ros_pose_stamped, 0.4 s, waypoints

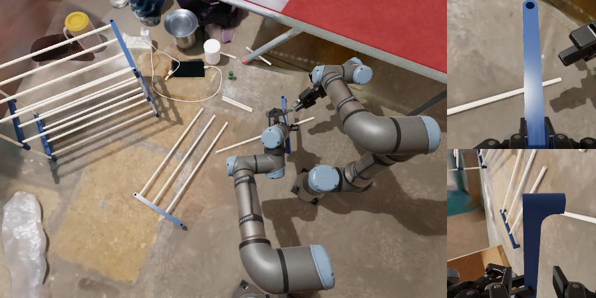R 257 -539 220, 43 82 -37, -36 -22 -91, 46. L 247 -433 203, -8 -58 -81, -77 -48 42, 20. Camera 245 115 1383, 16 -25 -96, -85 -53 0
right_pose: {position: {x: 0.2567, y: -0.5390, z: 0.2197}, orientation: {x: -0.779, y: 0.283, z: -0.076, w: 0.555}}
right_gripper: {position: 0.0462}
left_pose: {position: {x: 0.2473, y: -0.4328, z: 0.2033}, orientation: {x: 0.856, y: -0.415, z: 0.094, w: 0.293}}
left_gripper: {position: 0.0203}

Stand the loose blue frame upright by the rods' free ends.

right_pose: {position: {x: 0.2552, y: -0.5397, z: 0.2189}, orientation: {x: -0.780, y: 0.282, z: -0.075, w: 0.554}}
right_gripper: {position: 0.0465}
left_pose: {position: {x: 0.3526, y: -0.4591, z: 0.1529}, orientation: {x: 0.945, y: -0.255, z: 0.103, w: 0.177}}
left_gripper: {position: 0.0001}
